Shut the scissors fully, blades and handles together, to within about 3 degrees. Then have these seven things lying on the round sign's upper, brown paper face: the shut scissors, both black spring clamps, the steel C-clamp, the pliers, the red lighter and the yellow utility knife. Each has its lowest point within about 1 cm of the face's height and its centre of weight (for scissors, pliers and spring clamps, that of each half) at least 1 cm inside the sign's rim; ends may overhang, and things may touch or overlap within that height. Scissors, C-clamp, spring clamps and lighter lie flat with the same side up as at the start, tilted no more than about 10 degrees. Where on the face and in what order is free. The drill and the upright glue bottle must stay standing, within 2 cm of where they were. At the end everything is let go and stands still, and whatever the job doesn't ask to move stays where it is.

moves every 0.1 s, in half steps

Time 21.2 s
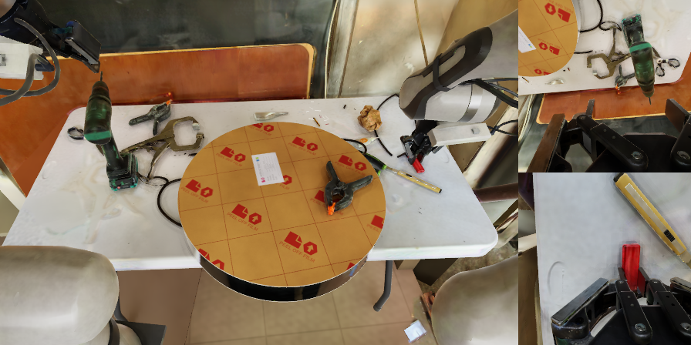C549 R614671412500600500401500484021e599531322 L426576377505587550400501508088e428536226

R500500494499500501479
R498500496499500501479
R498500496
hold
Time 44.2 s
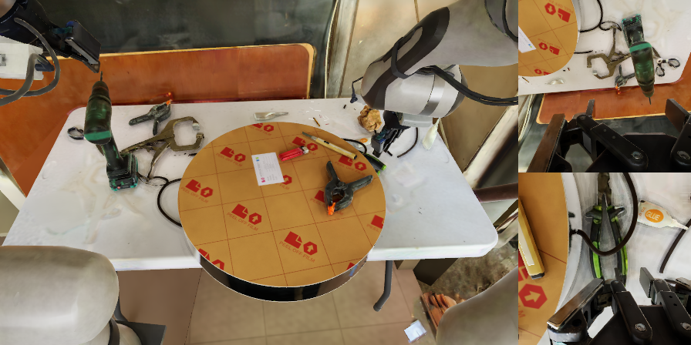C549 R587661411493599508576500565030e583523315 L426576377505587550400501508088e428536226

R497512503506498505500
R497512503506498505500
R500512500504496504500
R501510499
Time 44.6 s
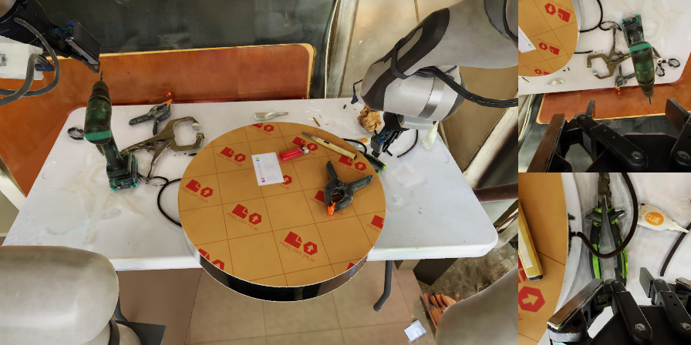C549 R586662412491599510575500566030e583524315 L426576377505587550400501508088e428536226

R501504499
hold
hold
R497496500
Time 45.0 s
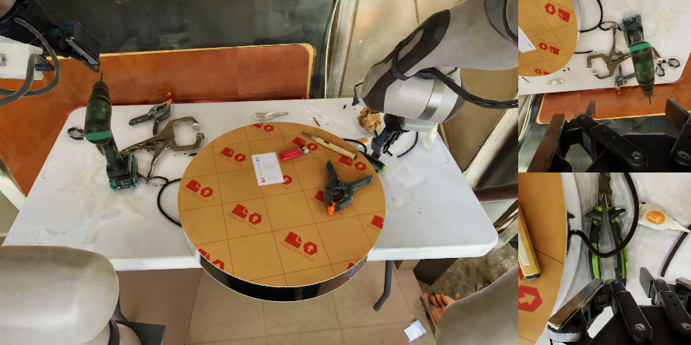C549 R587663411491599511575500566030e583524316 L426576377505587550400501508088e428536226

hold
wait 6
R498498496497502503500
R495498490495504506500
R495498487492506509500
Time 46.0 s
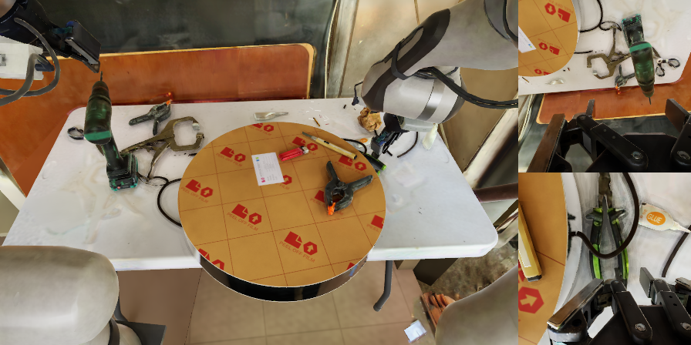C549 R586663411490599511576501565030e583524316 L426576377505587550400501508088e428536226

R494498483488504511500
R496496486490502508500
R498494493493502505500
R497508497496500504500
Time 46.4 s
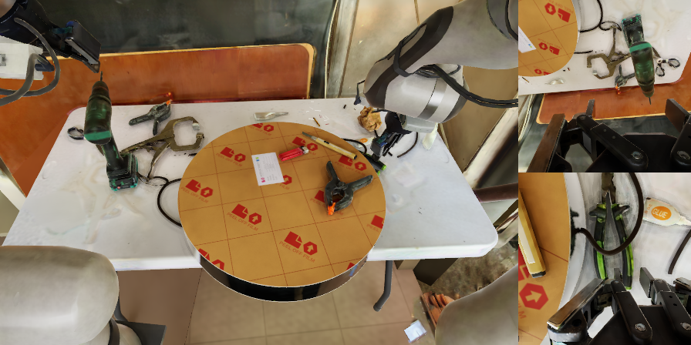C549 R586663410487599508577505564030e584524316 L426576377505587550400501508088e428536226

R496522499
R497532497
R500540497
R503542500
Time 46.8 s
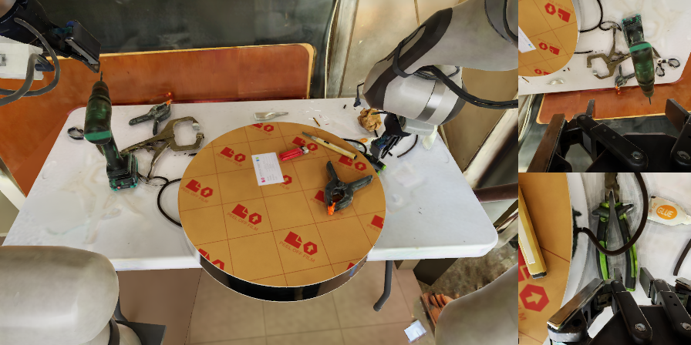C549 R585666409486599507577507564030e584525317 L426576377505587550400501508088e428536226

R502538504
R502530507
R500524508
R502518510
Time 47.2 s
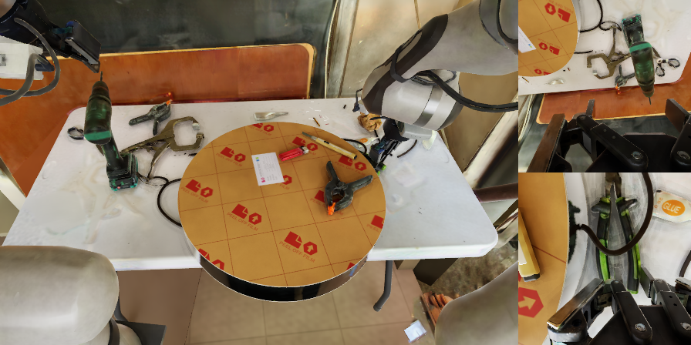C549 R585668408486599506577507564030e584526318 L426576377505587550400501508088e428536226

R502514510
R502514510
R502514510
R502514510
R502514510
R500510508
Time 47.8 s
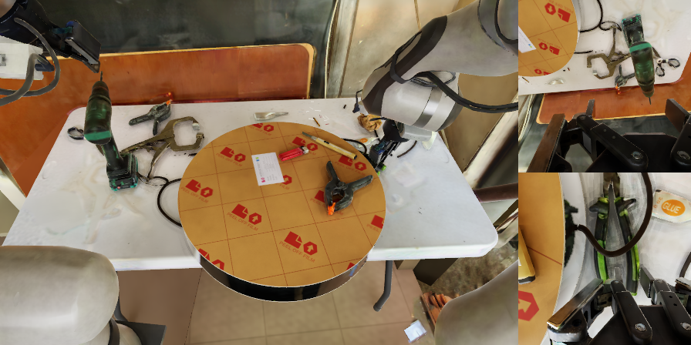C549 R586669408486599506577507564030e585526319 L426576377505587550400501508088e428536226

R499506507
R499502504500500500470
R499498501500500500470
R500496500500500500472
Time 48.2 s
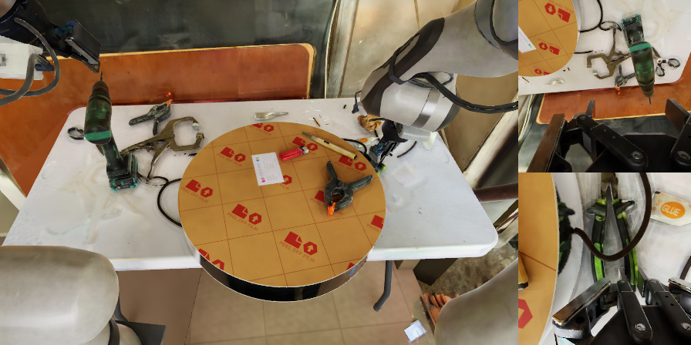C549 R586671410485599506577507564018e585527321 L426576377505587550400501508088e428536226

R500496497500500500482
R500496497500500500482
R500496497500502500482
R500496497
R500496497
R500496497
R500496497
R500482497
R500468497
R500468497
R500468497
R508472485
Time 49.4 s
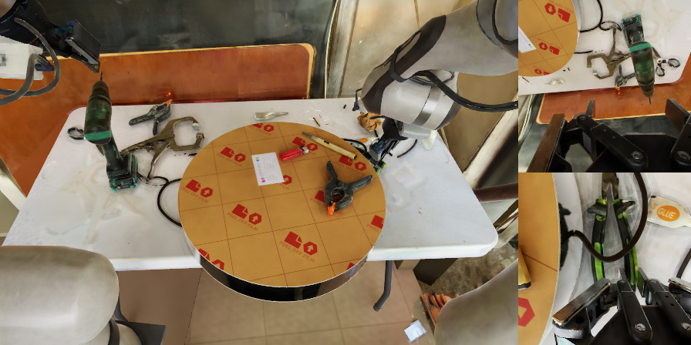C549 R586669410485599507577507564018e585527320 L426576377505587550400501508088e428536226

R514478475
R530482457
R542482441
R552482428
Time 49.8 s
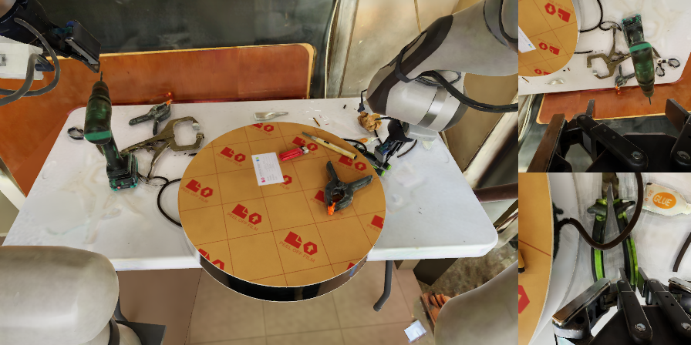C549 R589669408486599507578507563018e585526319 L426576377505587550400501508088e428536226

R557480422
R560478419
R561478418
R561478418
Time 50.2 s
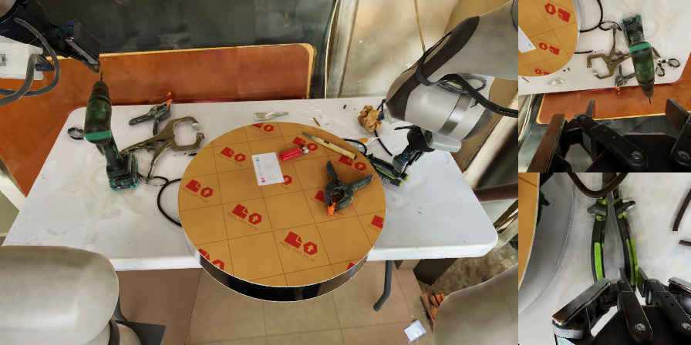C549 R599669398485599505578508562018e589523314 L426576377505587550400501508088e428536226

R560480416
R557482419
R553484424
R535492443
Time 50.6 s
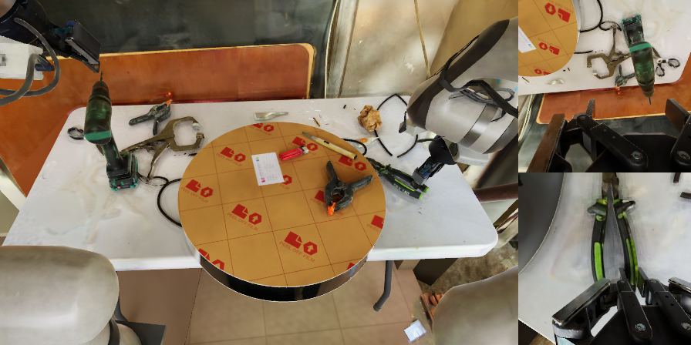C549 R608669387485599505578508562018e591521310 L426576377505587550400501508088e428536226

R519498461
R506496478
R498494487
R497490492501496499514
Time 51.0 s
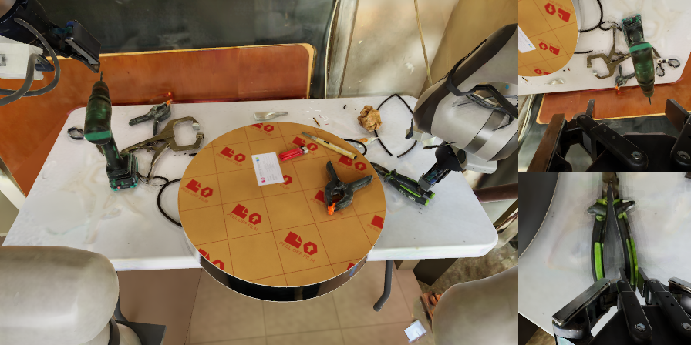C549 R610670384485599505578508562018e592520309 L426576377505587550400501508088e428536226

R497490494501496499512
R497490494501496499512
R497490494
R497490492
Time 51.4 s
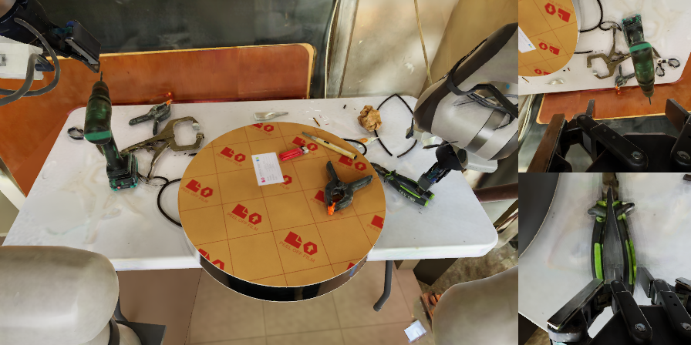C549 R610670385485599506577508563030e591520308 L426576377505587550400501508088e428536226

R497494492
R497498489
R500500492
R501502496
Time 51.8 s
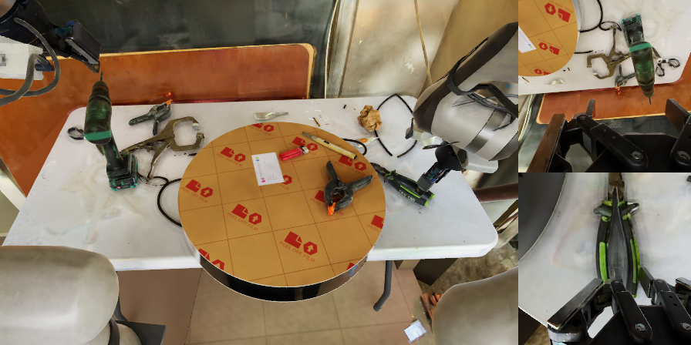C549 R609669384485599506577508564030e591519307 L426576377505587550400501508088e428536226

R504502498
R506502500
R504482501
R504462501
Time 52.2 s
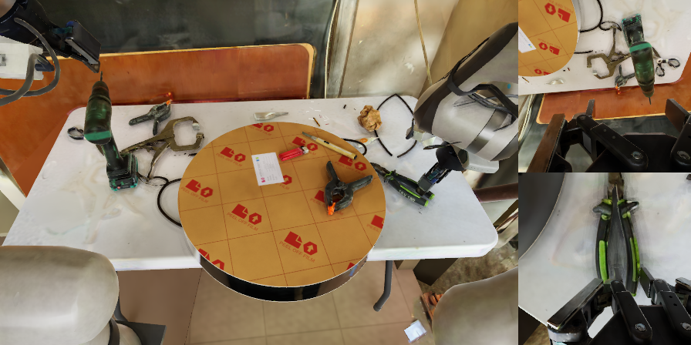C549 R610668384486599506577507564030e591519306 L426576377505587550400501508088e428536226

R499446501
R491434498
R467452492495504493500
R450472487491506489500
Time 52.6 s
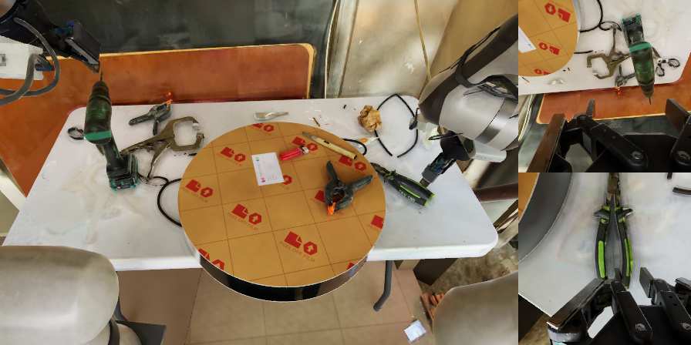C549 R609661385488599507576505565030e589516301 L426576377505587550400501508088e428536226

R438492485489508485500
R441504485489506488500
R456506489491506489500
R473504494494506492500
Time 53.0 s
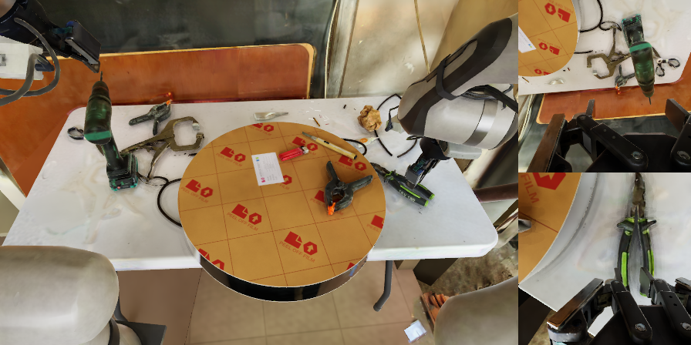C549 R600661383494600502576503565030e587515299 L426576377505587550400501508088e428536226

R483504498497508492500
R487506499497508492500
R487508499498506493500
R486510501498506493500
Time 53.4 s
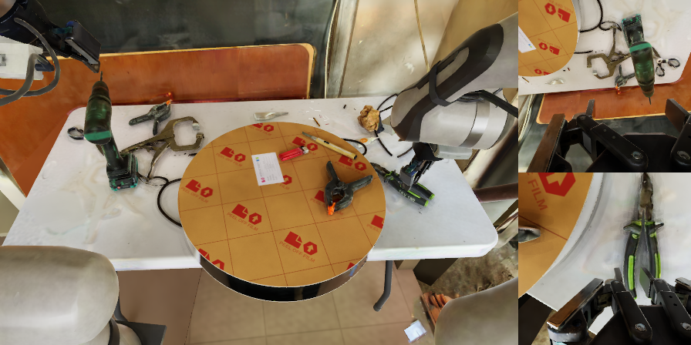C549 R598661382497600501577502564030e586515299 L426576377505587550400501508088e428536226

R486510501497506494500
R489510501497506494500
R494508503498506496500
R497508503498506496500
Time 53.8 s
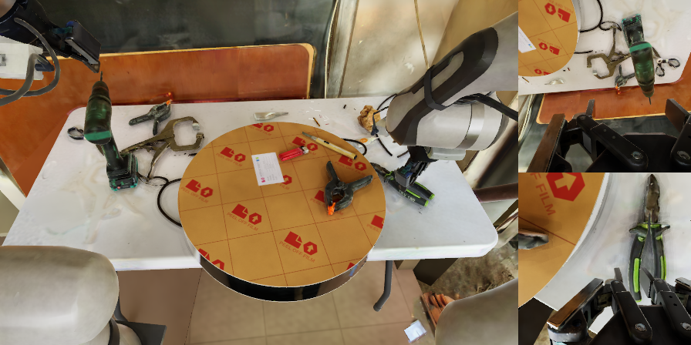C549 R596662381499600500577501564030e585515299 L426576377505587550400501508088e428536226

R502506504498506496500
R502506504500506497500
R500506506500506497500
R500506506499506499500
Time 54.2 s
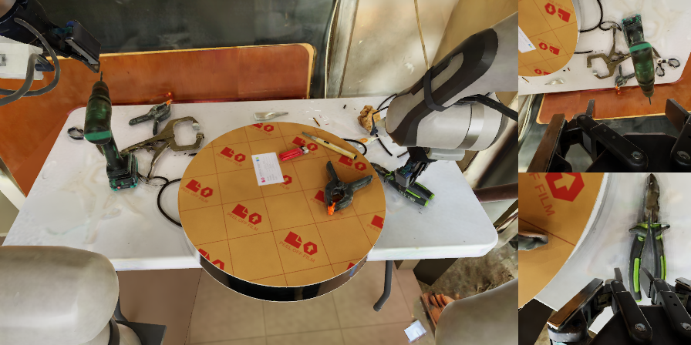C549 R596662381499600500577500564030e585515299 L426576377505587550400501508088e428536226

R500506506
R500506506
R500506506
R500506506
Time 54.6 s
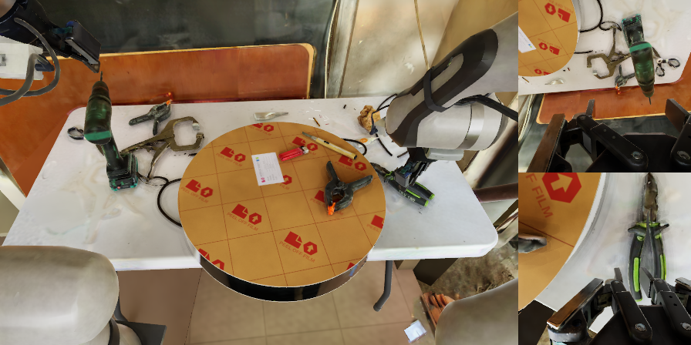C549 R596662381500600500578500562030e585515299 L426576377505587550400501508088e428536226

R500506506
R500506506
R502504507
R502502507
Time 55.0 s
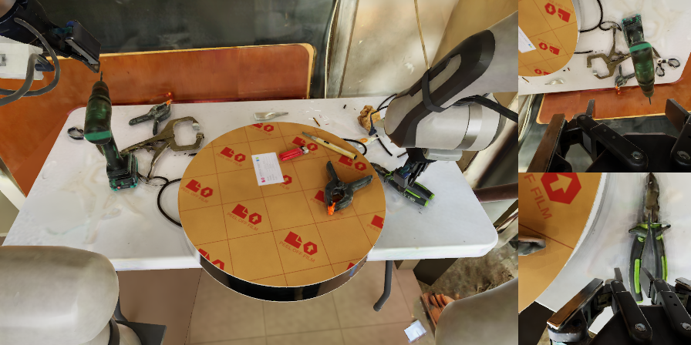C549 R596663382500600500578500562030e585516300 L426576377505587550400501508088e428536226

R502500504
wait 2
R501498496
R501498496
R501498496
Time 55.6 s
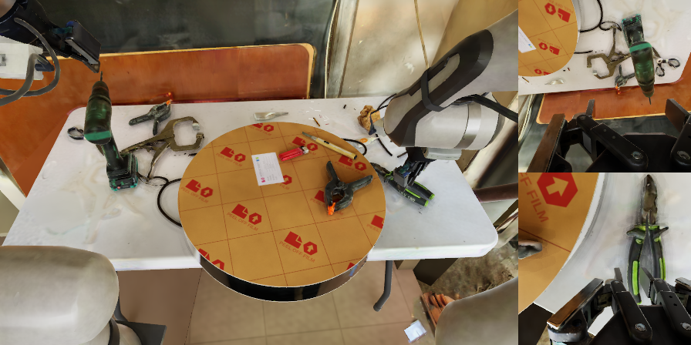C549 R596663382500600500578500562030e585516301 L426576377505587550400501508088e428536226

R500498497
hold
R500498497
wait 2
R508498494500502500500
R515498492500504500500
R515498492
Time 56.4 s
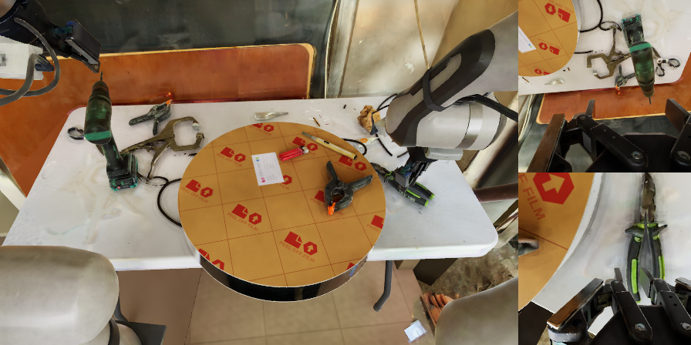C549 R597663382500600500579500561030e585516301 L426576377505587550400501508088e428536226

R510498492
R505514494
R501532493
R500540494
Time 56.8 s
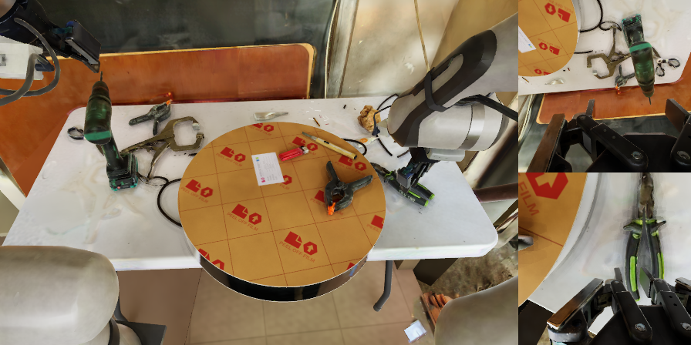C549 R598664381500600499579501561030e586516301 L426576377505587550400501508088e428536226

R500546497
R500542500
R500534503
R499526504
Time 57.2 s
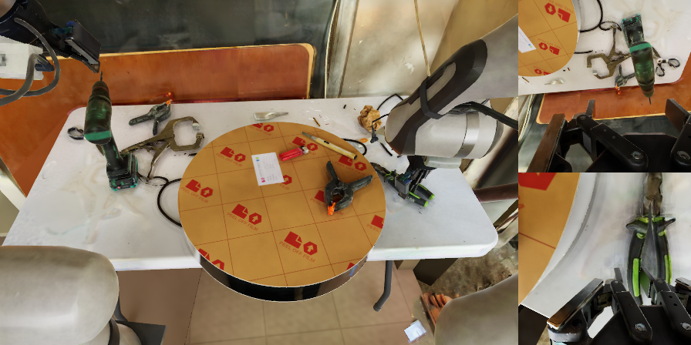C549 R598668381500600498579501561030e586518305 L426576377505587550400501508088e428536226

R497520503
R496516504
R496512504
R497510506
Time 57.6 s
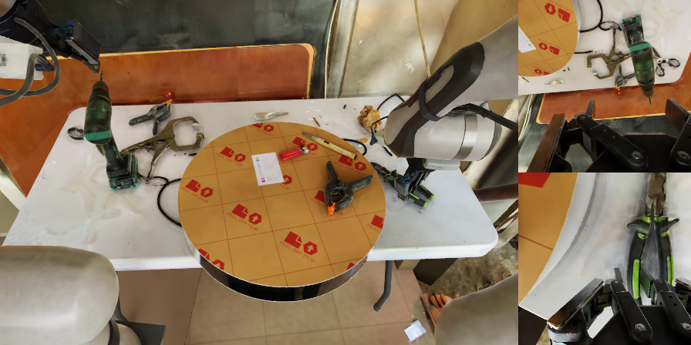C549 R598670381500600498579501561030e586518306 L426576377505587550400501508088e428536226

R497508506
R497508506
R497508503
R496506502
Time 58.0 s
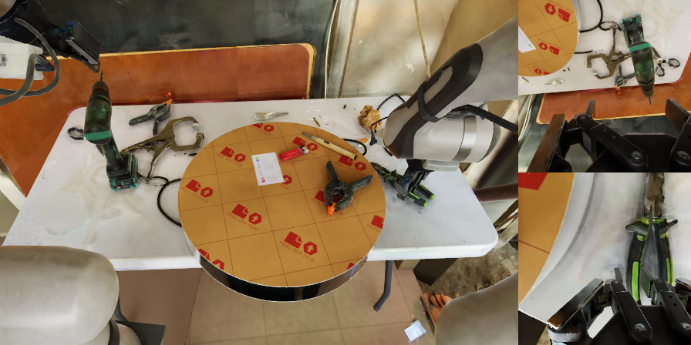C549 R598671381500600499580500560030e586519306 L426576377505587550400501508088e428536226

R497504500
R497500500501498501470
R499498499500498500470
R499498499500498500472
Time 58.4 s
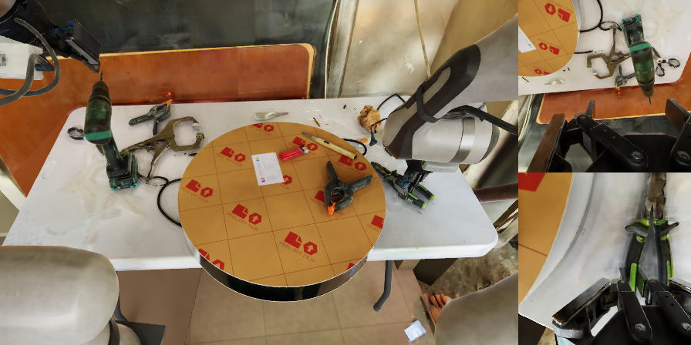C549 R598671382500600500580500560018e586519307 L426576377505587550400501508088e428536226

R497498497500498500483
R497498497500498500483
R497498497500500500483
hold
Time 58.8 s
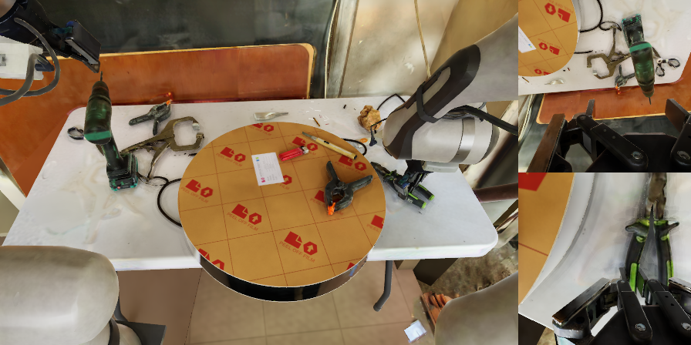C549 R598671382500600500580500561018e586519307 L426576377505587550400501508088e428536226

hold
hold
hold
R500474497
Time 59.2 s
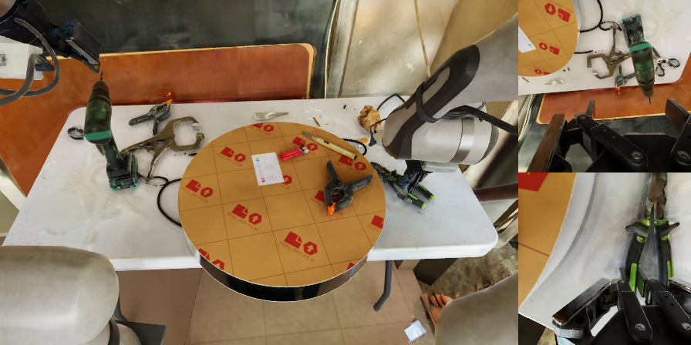C549 R598671381500600500579500561018e586519307 L426576377505587550400501508088e428536226

R500450497
R496406499500498500490
R493362499
R478334504501496499490
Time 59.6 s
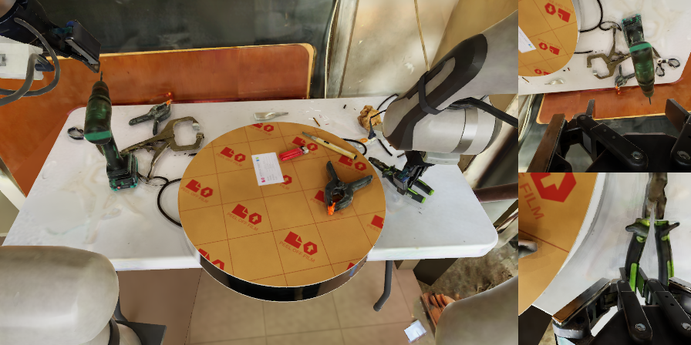C549 R595663381498600499578502562018e585516300 L426576377505587550400501508088e428536226

R465322509503492497490
R445334513504488496490
R430350515503486494490
R416374521501484493490
